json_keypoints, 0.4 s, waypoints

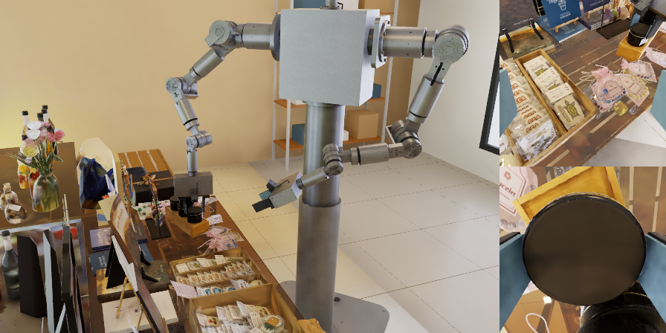R 133 -489 99, 0 -1 -100, 63 -77 0, 65. L 254 -130 254, 17 -84 -52, -98 -20 0, 82. Base. Camera 1574 506 916, -84 -43 -34, -46 89 0
{"right": {"points": [133.0, -488.6, 219.1, 105.9, -456.6, 98.9, 159.4, -522.1, 99.2]}, "left": {"points": [233.8, -29.5, 315.9, 203.8, -140.2, 253.8, 303.8, -120.2, 253.7]}, "base": [0.0, 0.0, 0.000]}

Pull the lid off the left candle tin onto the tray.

{"right": {"points": [132.3, -485.8, 232.3, 107.8, -456.2, 112.8, 153.7, -513.9, 111.9]}, "left": {"points": [233.9, -29.4, 315.9, 203.8, -140.1, 253.9, 303.8, -120.2, 253.7]}, "base": [-0.1, 0.0, 0.000]}
